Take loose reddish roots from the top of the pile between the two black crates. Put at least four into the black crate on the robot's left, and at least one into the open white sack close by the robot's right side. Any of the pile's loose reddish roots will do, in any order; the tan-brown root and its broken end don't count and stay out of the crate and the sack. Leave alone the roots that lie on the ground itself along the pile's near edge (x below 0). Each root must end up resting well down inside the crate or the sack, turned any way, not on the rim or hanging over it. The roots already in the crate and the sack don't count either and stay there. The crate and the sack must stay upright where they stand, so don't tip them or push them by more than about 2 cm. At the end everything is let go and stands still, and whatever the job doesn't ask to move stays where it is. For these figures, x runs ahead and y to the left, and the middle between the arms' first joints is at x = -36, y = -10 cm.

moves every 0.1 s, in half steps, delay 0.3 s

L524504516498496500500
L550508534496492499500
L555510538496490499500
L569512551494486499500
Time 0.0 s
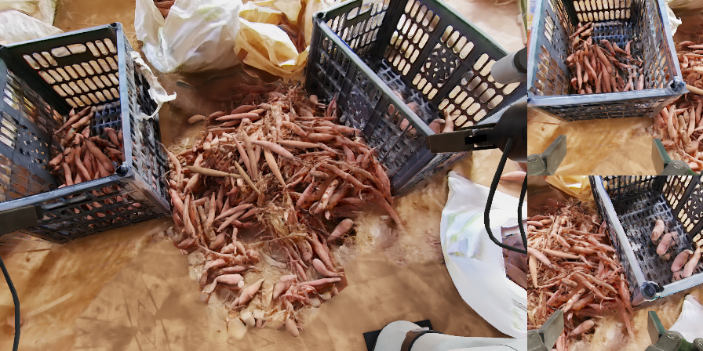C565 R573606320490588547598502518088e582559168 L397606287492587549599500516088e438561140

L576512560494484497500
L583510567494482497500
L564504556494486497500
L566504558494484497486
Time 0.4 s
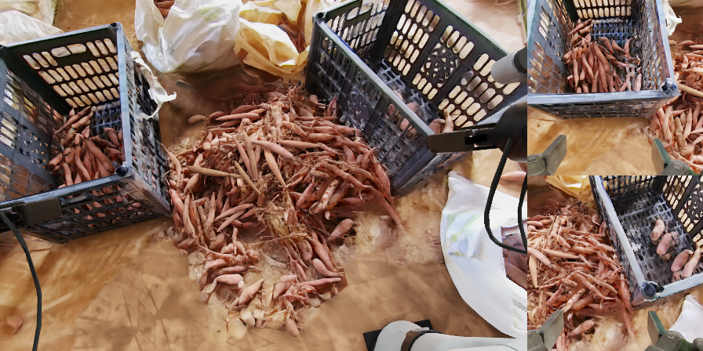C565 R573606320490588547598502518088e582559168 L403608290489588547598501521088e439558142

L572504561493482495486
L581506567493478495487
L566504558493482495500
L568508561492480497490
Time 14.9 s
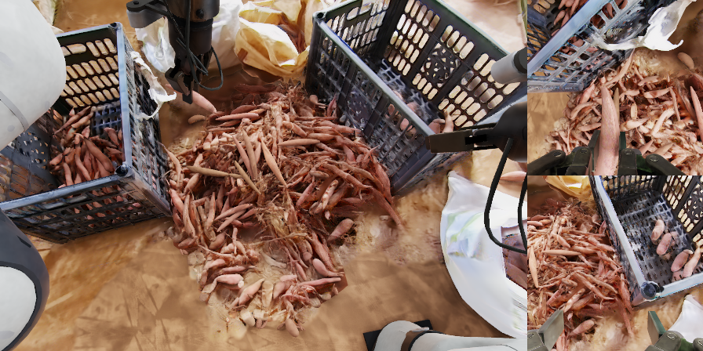C565 R573606320490588547598502518088e582559168 L452622358478596483539525589022e428556260

L417474500507524493490
L432478498507520495490
L426480497507520495490
L424480497507522495490
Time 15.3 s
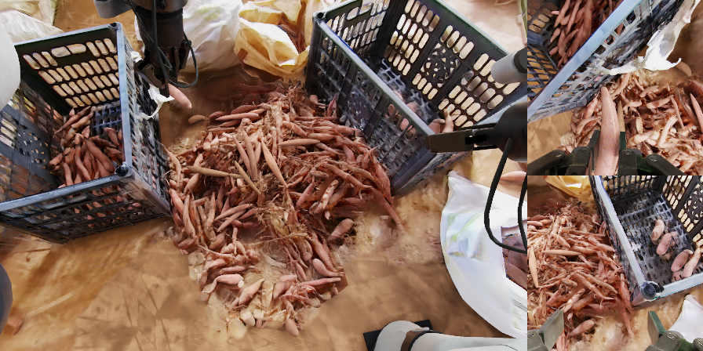C565 R573606320490588547598502518088e582559168 L441618359480597486548522585022e424552257

L413480499507526493490
L430484496507520495490
L424486497507520495490
L421488498507522497490
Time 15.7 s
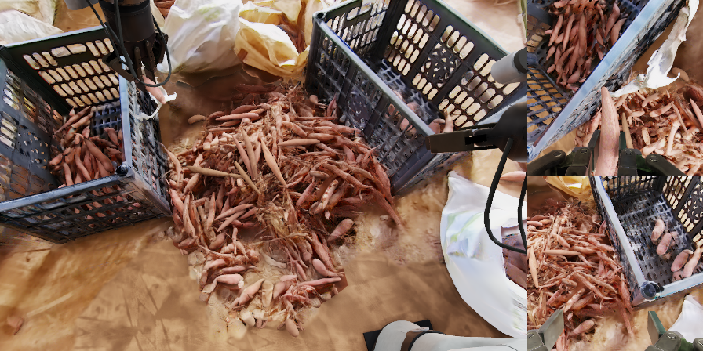C565 R573606320490588547598502518088e582559168 L430616361484598489558518579022e419550253

L413488501507524495490
L430490498505518497490
L425492499505518495490
L423492501505520495490
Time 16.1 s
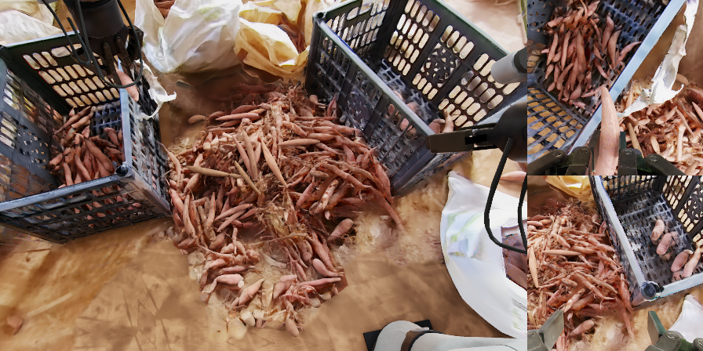C565 R573606320490588547598502518088e582559168 L419614363488599493568514572022e415548250

L413492503507524495490
L429492502507518497490
L426496505507518495490
L426500507507518495490
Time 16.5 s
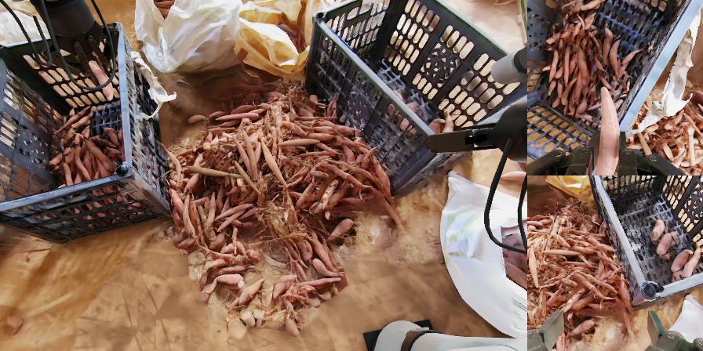C565 R573606320490588547598502518088e582559168 L407613364491599494575510565022e412548249

L417506512507520495490
L433506512505516495490
L435522519505516495490
L438536525505516493490
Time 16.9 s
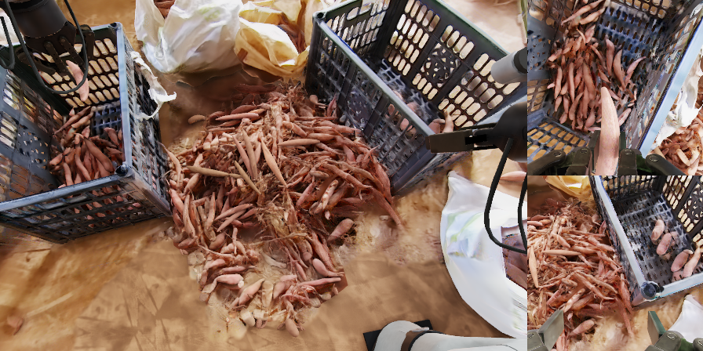C565 R573606320490588547598502518088e582559168 L395614364494600497582507557022e408548248

L431548532505518493490
L445540530505512493490
L453552531505510493490
L460562535505510495490
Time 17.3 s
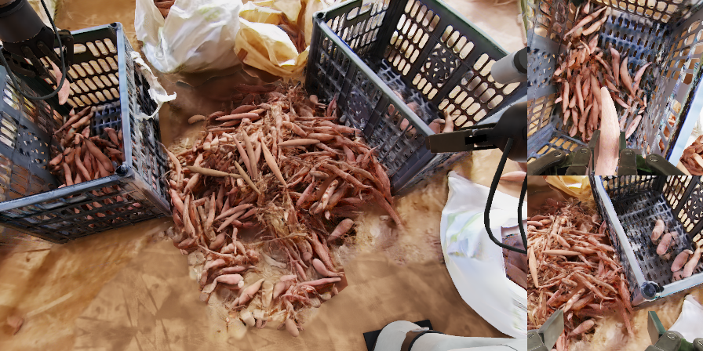C565 R573606320490588547598502518088e582559168 L385616365496600498586505550022e404549249

L460572535505510495490
L469558530505508497490
L476564529504504499490
L479570529
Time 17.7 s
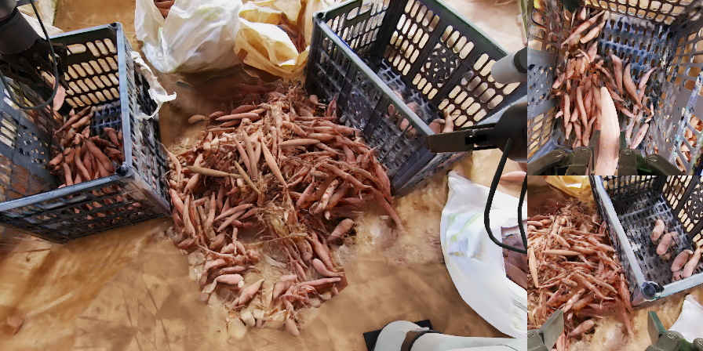C565 R573606320490588547598502518088e582559168 L377625367499600498589501545022e400553251

L481580530
L484566524
L487574522503502505490
L489578523503502507490
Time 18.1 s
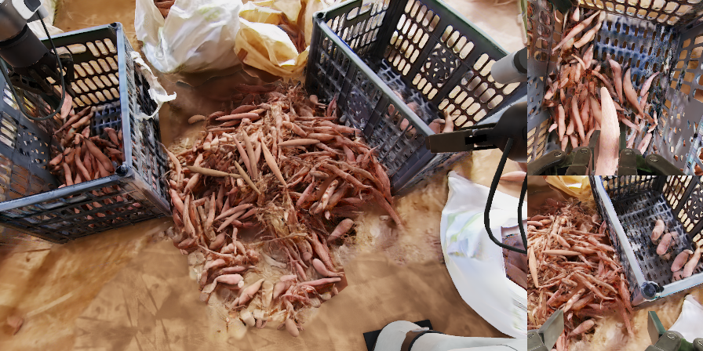C565 R573606320490588547598502518088e582559168 L374635370502600499590499544022e397557254

L491586523503504507490
L491570519503504509490
L489574519503504509490
L487578518503502509490
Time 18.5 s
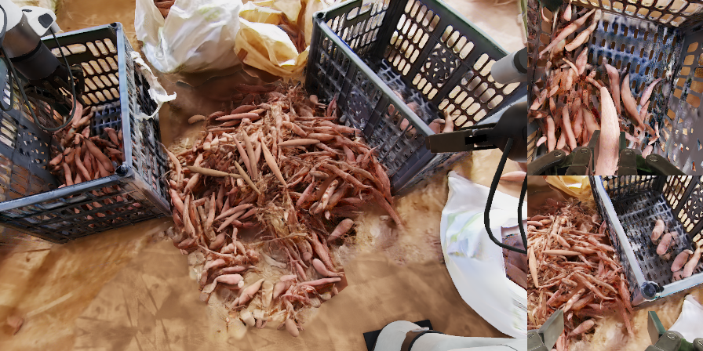C565 R573606320490588547598502518088e582559168 L373647373504600500590497544022e395561257

L487588520503502509490
L487572516501502508490
L490576515501502508490
L489578517503502509490
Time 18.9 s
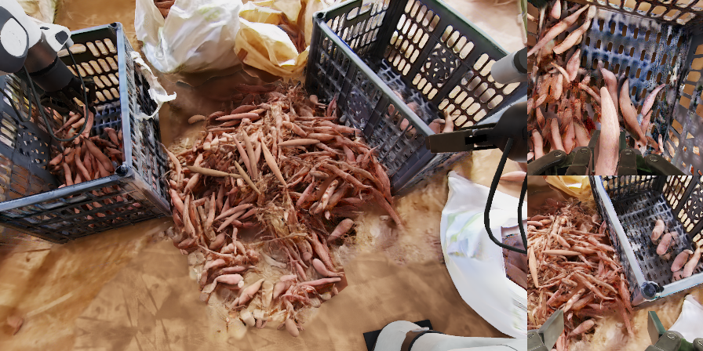C565 R573606320490588547598502518088e582559168 L373658375504600500590496544022e394565260

L489578519502502510490
L489570517503502509490
L490562513503500509490
L490550511503500509490
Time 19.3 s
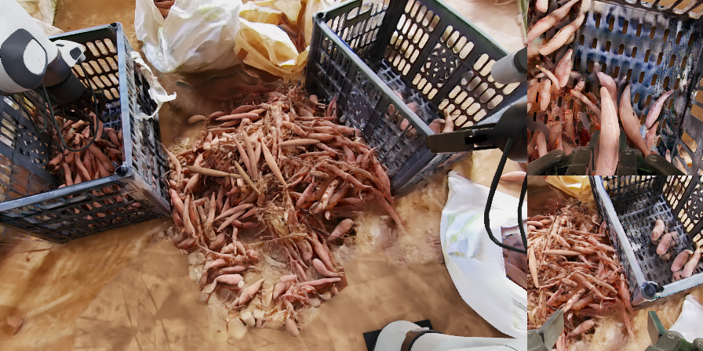C565 R573606320490588547598502518088e582559168 L373670376504600499590496543022e393570263

L488540510503500509490
L489532508503500509490
L491526509503500509490
L491524509503500509490
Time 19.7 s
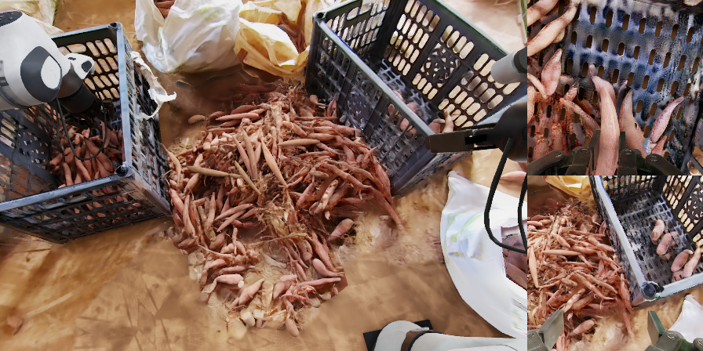C565 R573606320490588547598502518088e582559168 L373680377504600499590496543022e392574266

L491522509503500509490
L491522509502500510490
L491522509502500510490
L493518509503500509490
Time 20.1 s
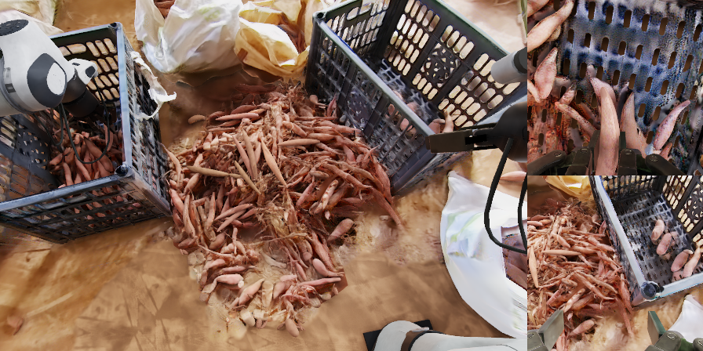C565 R573606320490588547598502518088e582559168 L372684377505600499590496543022e392576267

L493514509503500509490
L493510509503500509490
L493510509503500509490
L493510509503500509490
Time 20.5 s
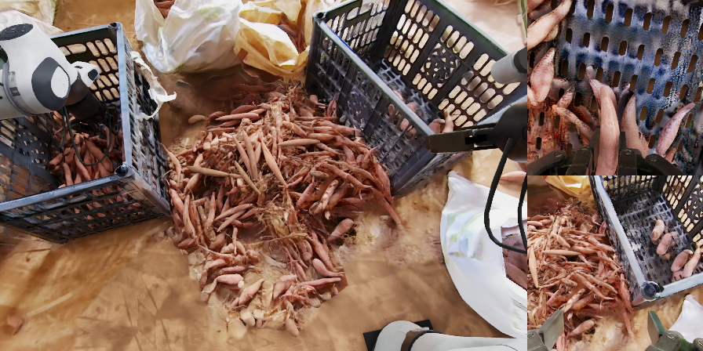C565 R573606320490588547598502518088e582559168 L372686377504600499590497543022e392577267

L493510509503500509490
L495510507503498507490
L495506503
L498504502
hold
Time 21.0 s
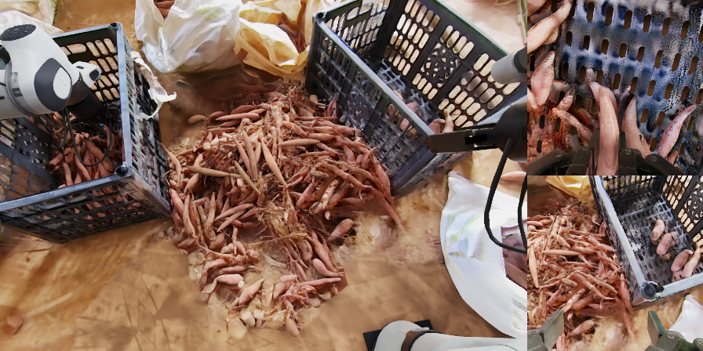C565 R573606320490588547598502518088e582559168 L372686378502600500591498542022e392577267

hold
hold
L498502500500500500514
L498502500500500500511
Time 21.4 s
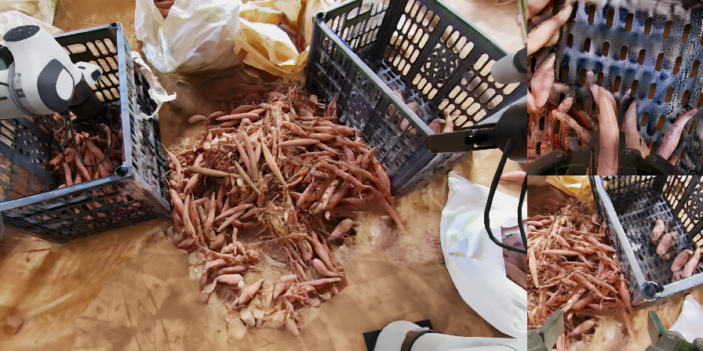C565 R573606320490588547598502518088e582559168 L372687378501600500590499543022e393578268

L498502500500500500511
hold
L503496496
L503492496
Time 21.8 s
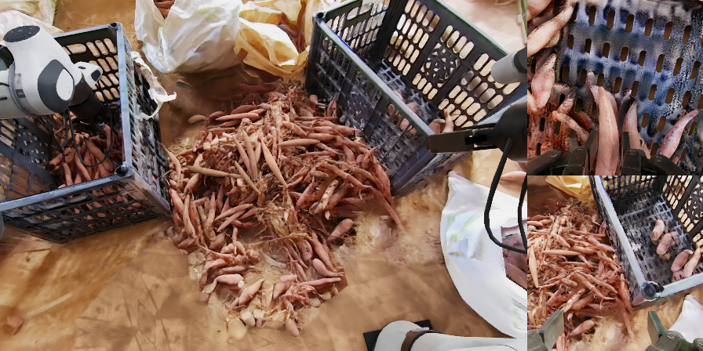C565 R573606320490588547598502518088e582559168 L371687379500600501590499543031e393578268

L502490498
L503490496
L503490496
L503490496
L503490496
L503458496
L503428494
L505390493
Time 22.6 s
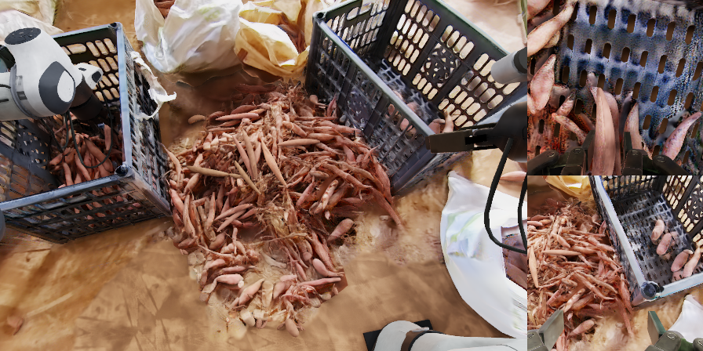C565 R573606320490588547598502518088e582559168 L371688379500600501590499543032e393578268

L506364489
L509352479499500496506
L510350471499500496506
L511354465499502494505
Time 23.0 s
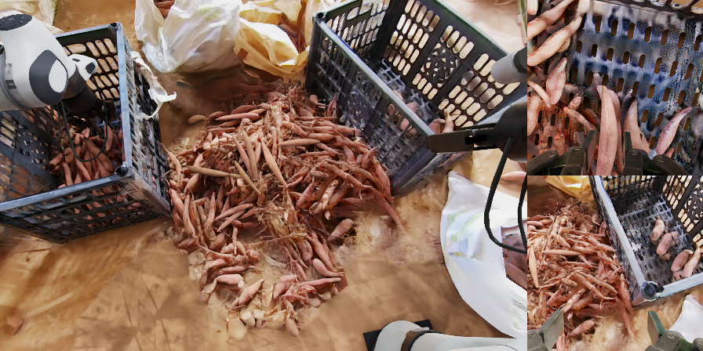C565 R573606320490588547598502518088e582559168 L371678379499600501590501543032e394574266

L514358464501502494500
L516362462501504492500
L518364460499506492500
L535368457499506492500
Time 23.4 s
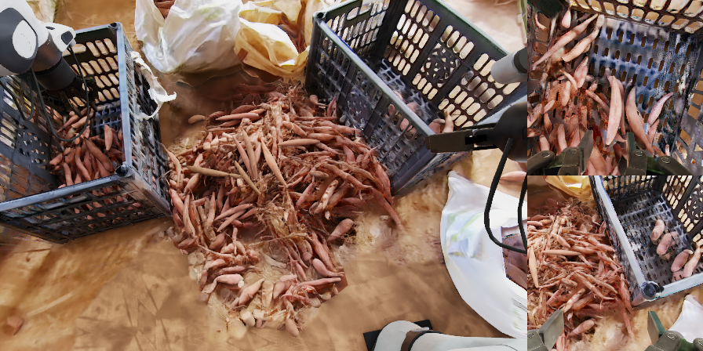C565 R573606320490588547598502518088e582559168 L371654376497600500589502545039e397564261

L549372459499506492500
L575388461501506492500
L597402460503506494500
L605434463503506494500
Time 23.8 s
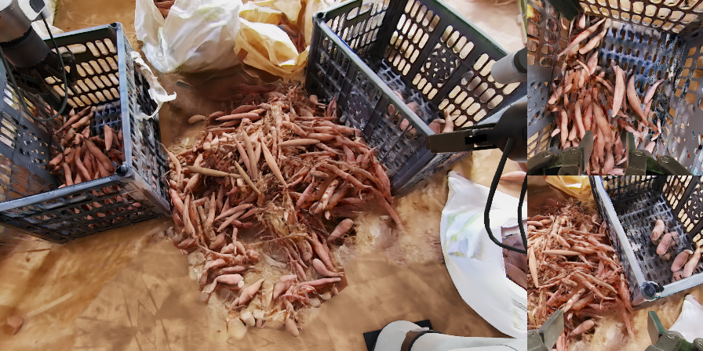C565 R573606320490588547598502518088e582559168 L374632371497600500589502545038e401555254

L607460463
L605480463
L573496470
L571504474501498496500
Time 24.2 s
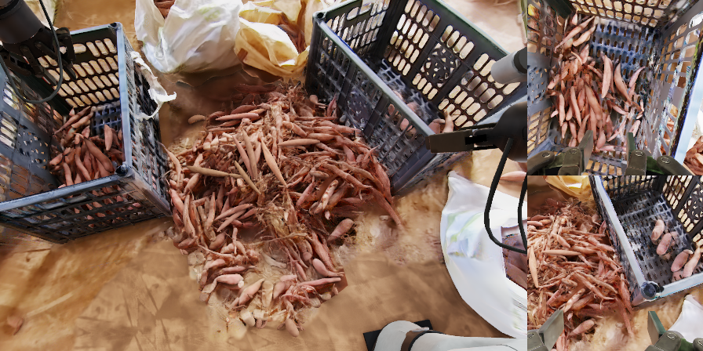C565 R573606320490588547598502518088e582559168 L386616367498600502590501543038e407548248

L574508477
L588508477505498497500
L571506484
L575508483
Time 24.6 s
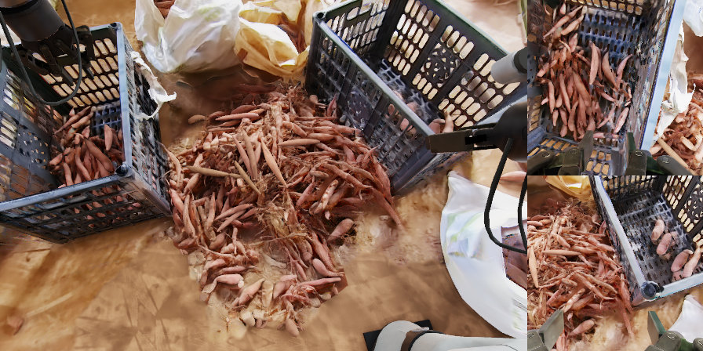C565 R573606320490588547598502518088e582559168 L398613363498600501591501542038e412544244

L580508482
L589512483507500497500
L569510486507500497500
L573514485507500497500
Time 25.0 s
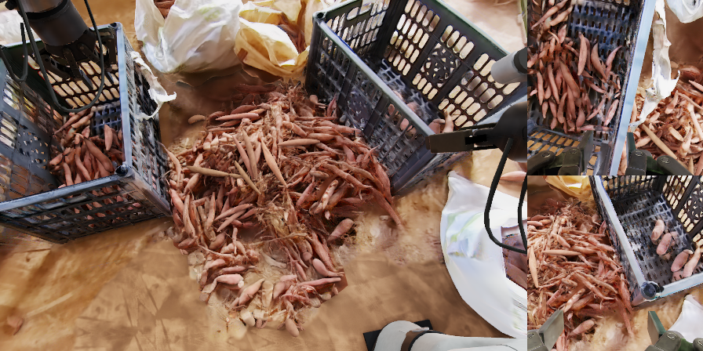C565 R573606320490588547598502518088e582559168 L410614361497600501591502542038e415542241

L575518483507498497500
L586522482507498497500
L569520486505498497500
L571524484505498497500
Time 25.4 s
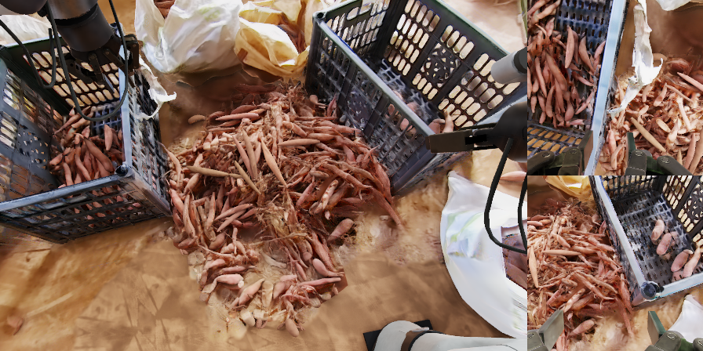C565 R573606320490588547598502518088e582559168 L421615359497600503591502541038e419540238

L573526485505498497500
L583532484507498497500
L565526487507500497500
L567530486507500497500
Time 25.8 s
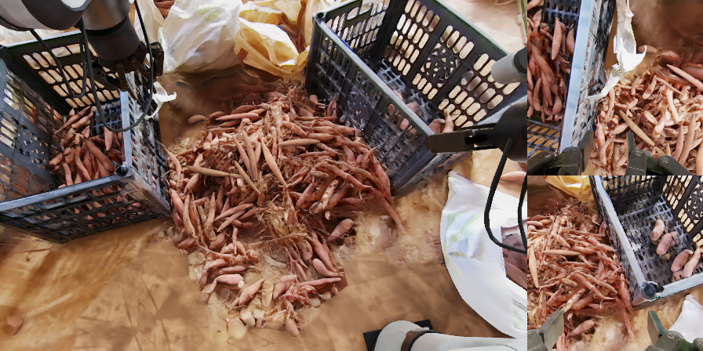C565 R573606320490588547598502518088e582559168 L432617357496600504591502541038e422539236

L565534483507498497500
L575540483507498497500
L559532486
L561536487
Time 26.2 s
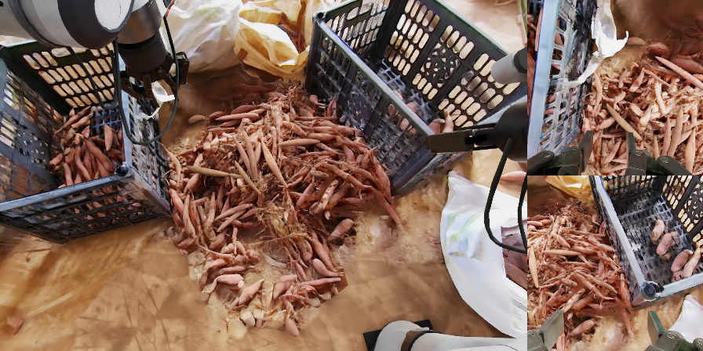C565 R573606320490588547598502518088e582559168 L443622355496600505591501541038e424538235

L561538487506500499500
L569546488506500501500
L552538492506500501500
L556540492506500501500
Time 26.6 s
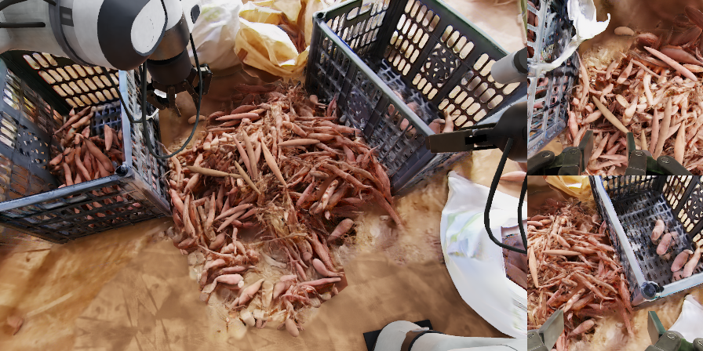C565 R573606320490588547598502518088e582559168 L453627352497600506591500541038e426538234

L559544495506500501500
L570552494506500501500
L557544498
L563548501
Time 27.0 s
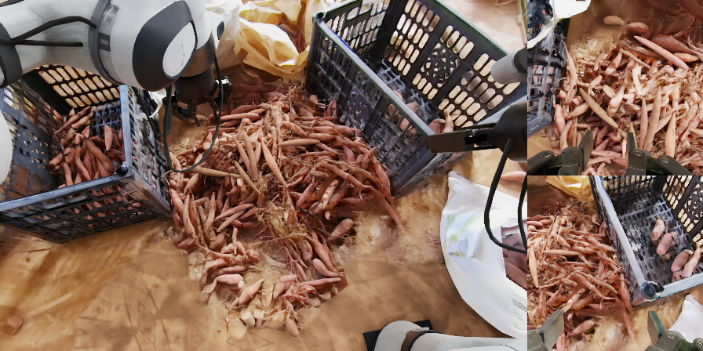C565 R573606320490588547598502518088e582559168 L462632350496600507591500541038e428538234

L566552504504500499500
L574560503
L562550505
L566554502505500497500
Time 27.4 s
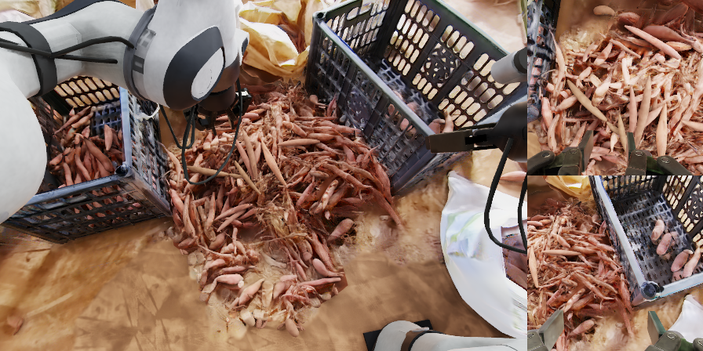C565 R573606320490588547598502518088e582559168 L471637347495600508591501541038e430538235

L568554504
L577560501
L563550501
L560560505504500499500
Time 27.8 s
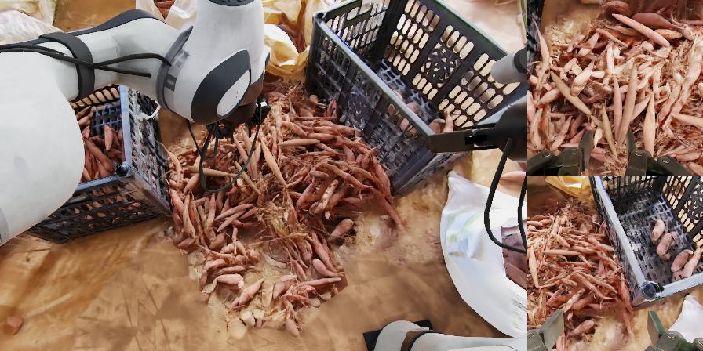C565 R573606320490588547598502518088e582559168 L480643345495599509591501541038e431540238

L553568508
L551574510
L545570509
L532568513
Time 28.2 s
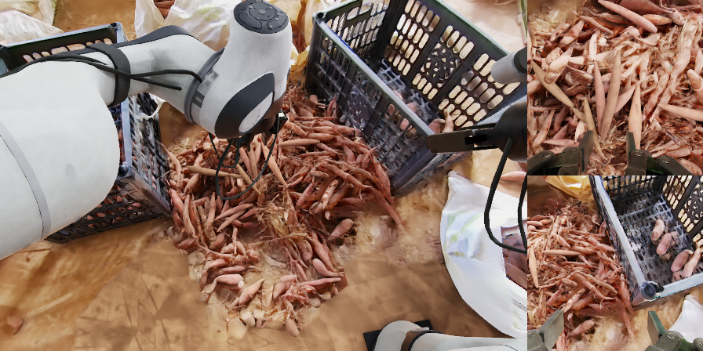C565 R573606320490588547598502518088e582559168 L489650343494599511591501541038e433542242

L520560517
L511552520
L509546522
L509540520
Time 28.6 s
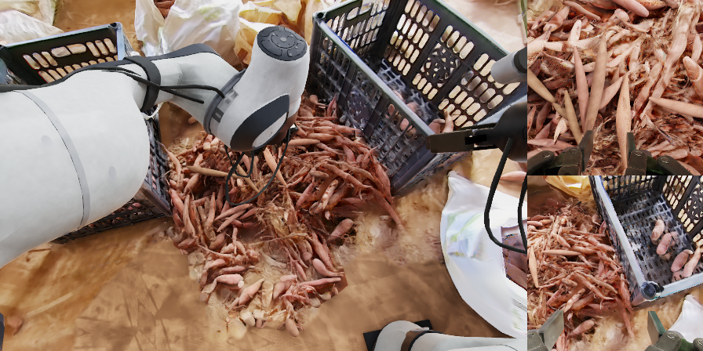C565 R573606320490588547598502518088e582559168 L495658342494599511591501541038e435545246

L510536518
L512534516
L512532516
L512532516
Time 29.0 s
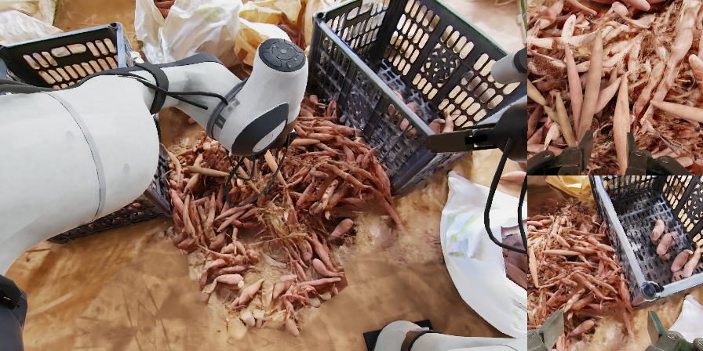C565 R573606320490588547598502518088e582559168 L495663343494599511591501541038e435547249

L510528516
L510524516
L508518515
L508516515
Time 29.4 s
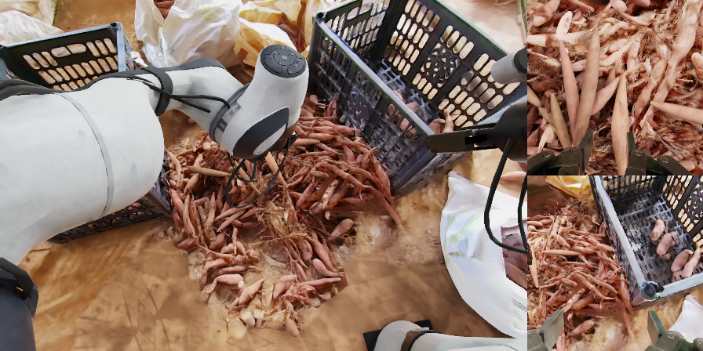C565 R573606320490588547598502518088e582559168 L495666343494599511591501541038e436548250

L508514515
L508514515
L508514513
L507510509
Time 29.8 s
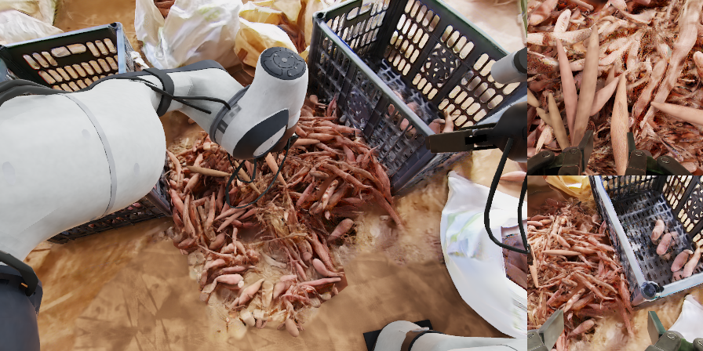C565 R573606320490588547598502518088e582559168 L495667343494599511591501541038e436548251

L505506507
L503500505
L500496502
L498496500
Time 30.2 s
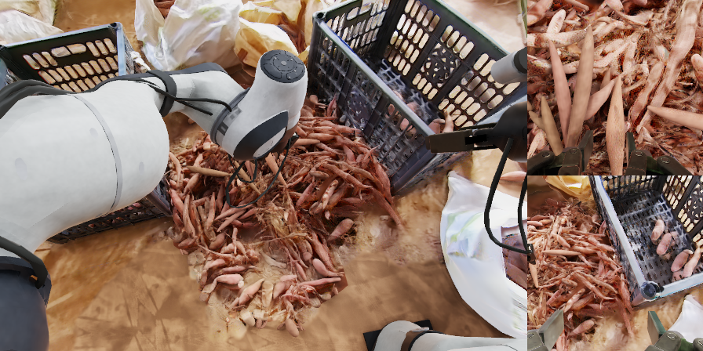C565 R573606320490588547598502518088e582559168 L496669345495599512591500541038e436549252

L498496500
L496498497
L496498497
L496498497
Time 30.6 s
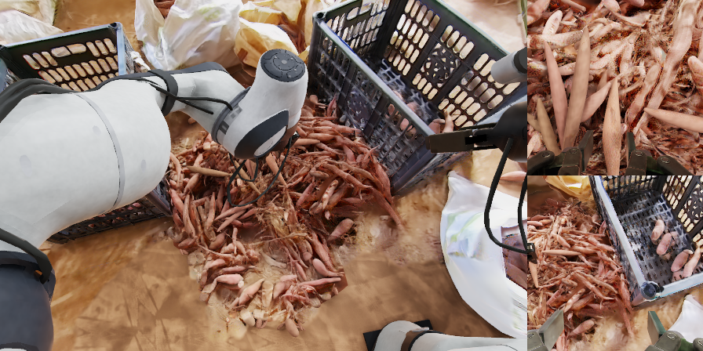C565 R573606320490588547598502518088e582559168 L497669346495599512591499541038e436550253

L496498497
L496498497
L496498497
L496498497
L498498498
L498498498
L499498496
L499498496
L499498496
L499498496
L503508509496500499500
L507516519492498497500
L507522521492498497500
L511528522493500495500
L514532516495500495500
L514532512495502495500
L515528510497502495500
L514524512
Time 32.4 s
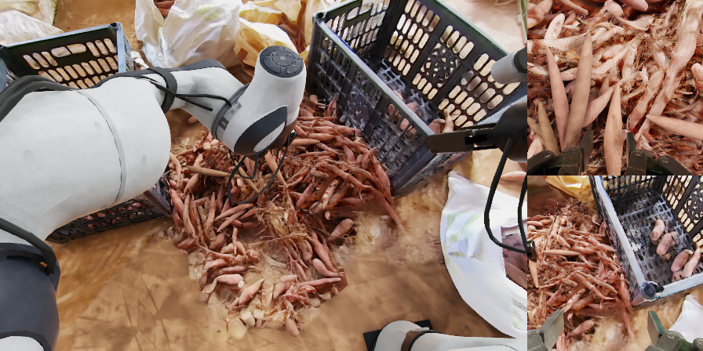C565 R573606320490588547598502518088e582559168 L495670347495599511590500543038e436551254

L514522512
L514522514
L514524516
L514524516
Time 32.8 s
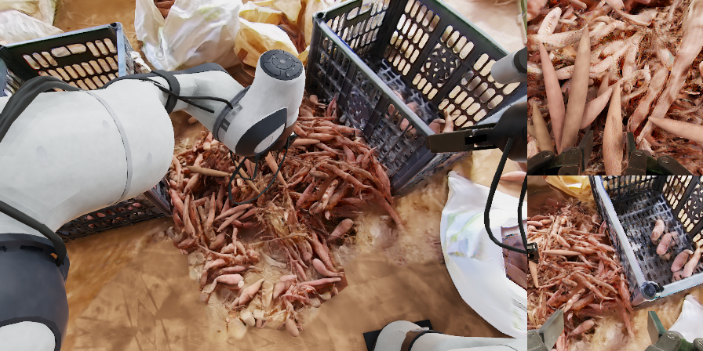C565 R573606320490588547598502518088e582559168 L495672347494599509590501543038e437552255

L513526518
L515526518
L515526518
L515528518
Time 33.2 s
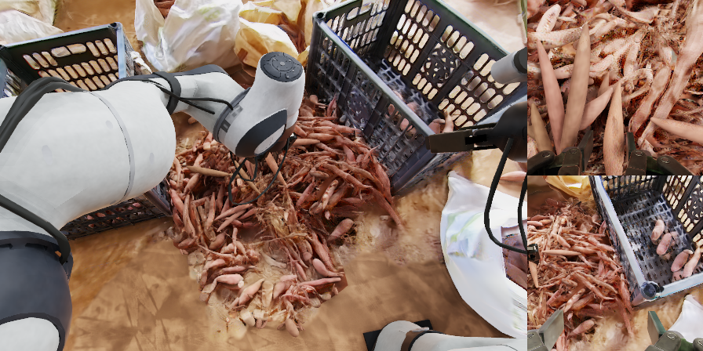C565 R573606320490588547598502518088e582559168 L495674346494599509590501543038e437553256

L515530518501502496470
L515534518499502496470
L514538516499502496472
L514540516499502496487
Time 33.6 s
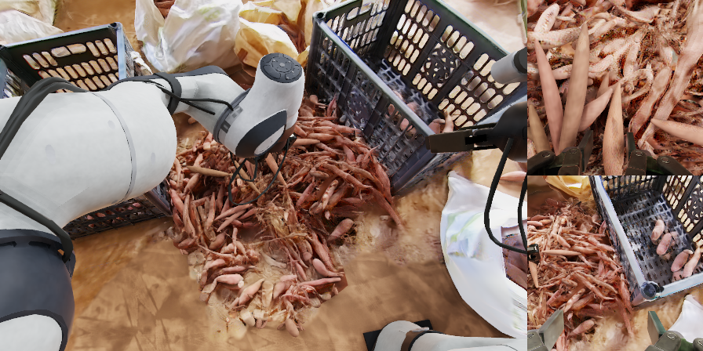C565 R573606320490588547598502518088e582559168 L495674347494599509590501543037e437553256

L514540516499502494479
L514540516499502494479
L514540516499502494479
L514540516
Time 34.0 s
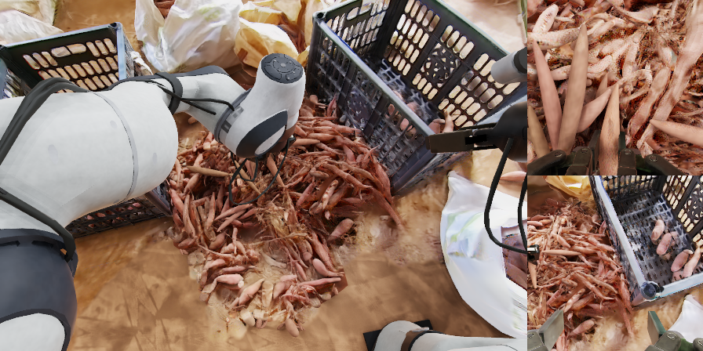C565 R573606320490588547598502518088e582559168 L495674347494599509591502542022e437553256

L514540516
L514540516
L514540516
L514540516
L514540516
L512508512
L511478506
L500436500
L488394496
L459364490
L433352488
L413354489
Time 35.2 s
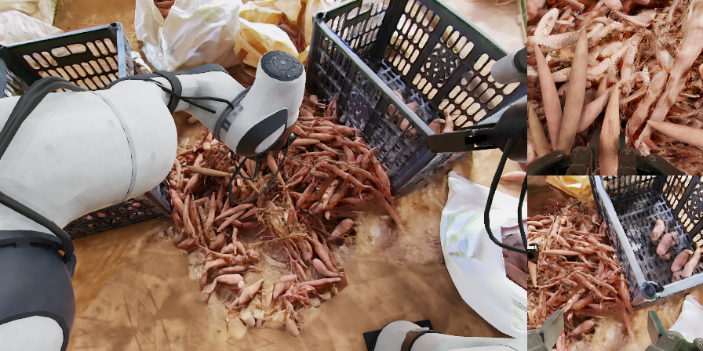C565 R573606320490588547598502518088e582559168 L496672348495599509590501543022e437552255

L401366485
L406384482497504495490
L412396481497504495490
L444434482497504495490
